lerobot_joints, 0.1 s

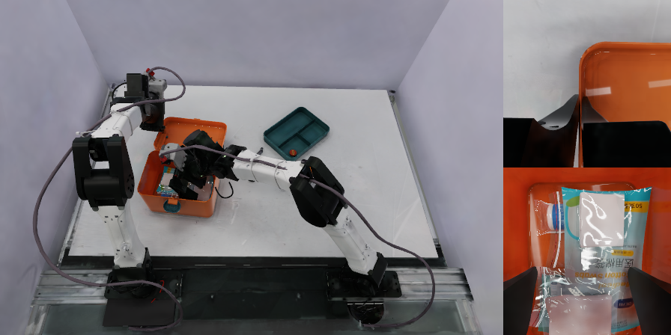R joints 56 134 108 -18 -20 -18, 291 218 73, 9 75 -66, 99 -12 -1, 85. L joints 3 113 89 -30 8 5, 485 308 105, 58 -11 -81, -10 -99 6, 2. Camera -185 39 940, 52 -3 -85, -1 -100 3
{"right_j1.pos": 56.4, "right_j2.pos": 134.3, "right_j3.pos": 108.3, "right_j4.pos": -18.3, "right_j5.pos": -20.5, "right_j6.pos": -17.7, "right_grip.pos": 99, "left_j1.pos": 2.8, "left_j2.pos": 113.4, "left_j3.pos": 88.6, "left_j4.pos": -29.7, "left_j5.pos": 8.4, "left_j6.pos": 4.8, "left_grip.pos": 2}

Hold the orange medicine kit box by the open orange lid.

{"right_j1.pos": 56.4, "right_j2.pos": 134.1, "right_j3.pos": 108.3, "right_j4.pos": -18.5, "right_j5.pos": -20.9, "right_j6.pos": -17.8, "right_grip.pos": 100, "left_j1.pos": 2.7, "left_j2.pos": 113.4, "left_j3.pos": 88.4, "left_j4.pos": -29.1, "left_j5.pos": 7.7, "left_j6.pos": 4.4, "left_grip.pos": 0}
